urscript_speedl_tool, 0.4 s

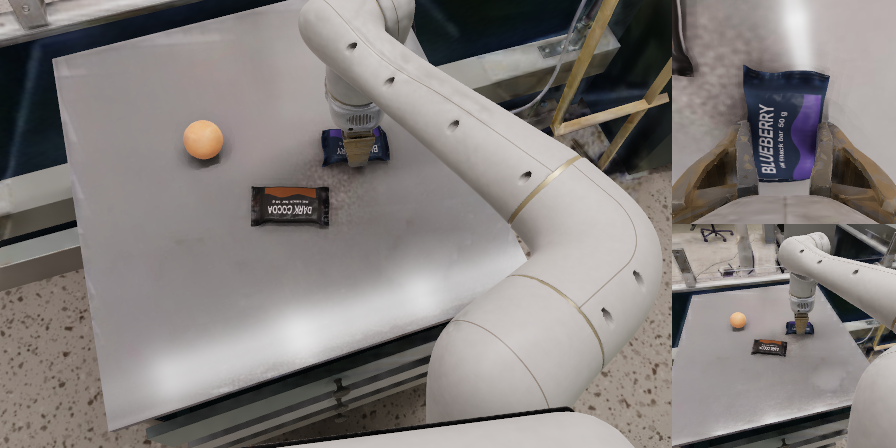R 24 729 455, 0 100 1, -10 -1 100, 50. Camera 740, -1 91 40, 100 1 0

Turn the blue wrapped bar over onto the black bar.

speedl(in_tool([0.038, -0.032, -0.054, -0.01, -0.01, -0.67]), a=5)
rq_move(186)
